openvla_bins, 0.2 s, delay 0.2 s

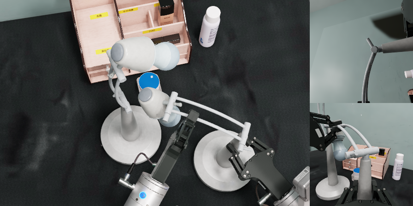R 174 85 849, -64 -73 25, 77 -60 22, 27. L 72 22 754, 49 -87 3, -5 1 100, 8. Camera 1003, 0 -35 -94

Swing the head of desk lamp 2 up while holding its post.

128 128 128 128 128 128 54 136 127 117 148 105 134 10
